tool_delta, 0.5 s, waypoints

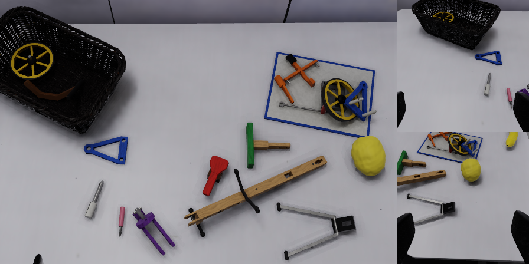R 310 691 75, -1 54 84, 100 -6 4, 86. L -281 703 102, -3 51 86, 100 2 2, 100. Camera 931, 0 92 40, 100 0 0

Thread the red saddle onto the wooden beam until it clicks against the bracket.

R556446538539476441448
